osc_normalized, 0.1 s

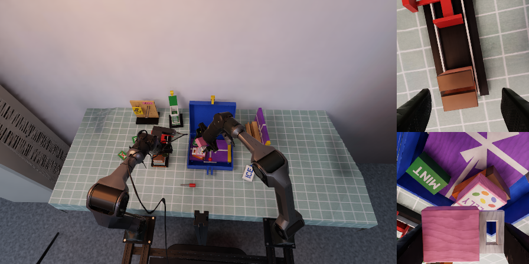R 357 34 114, -2 41 -91, -85 -49 -20, 65. L 313 230 133, 29 1 -96, -19 -98 -7, 61. Camera -126 20 1053, 50 3 -86, 2 -100 -2

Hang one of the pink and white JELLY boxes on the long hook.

[-0.017, 0.020, 0.012, 0.052, 0.066, -0.074, -0.22, -0.017, -0.021, 0.016, 0.025, -0.072, -0.083, -0.26]
